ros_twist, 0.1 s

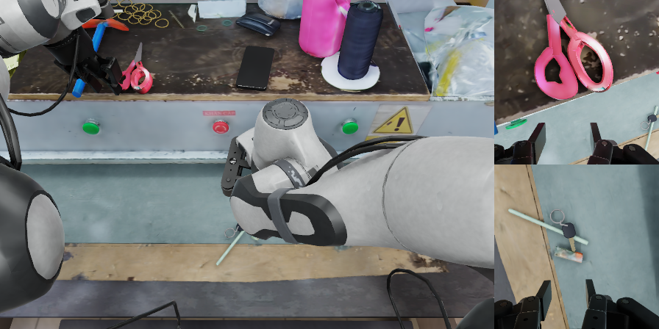R 447 -35 174, 14 4 -99, 97 -19 13, 39. L 628 314 365, 17 -20 -97, -31 -94 14, 49. Camera -2 7 933, 59 0 -80, 0 -100 0

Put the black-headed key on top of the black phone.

right_twist: {linear: {x: 0.008, y: 0.065, z: -0.059}, angular: {x: -0.12, y: 0.04, z: 0.14}}
right_gripper: {position: 0.038}
left_twist: {linear: {x: -0.077, y: 0.019, z: -0.022}, angular: {x: -0.03, y: -0.08, z: -0.20}}
left_gripper: {position: 0.049}
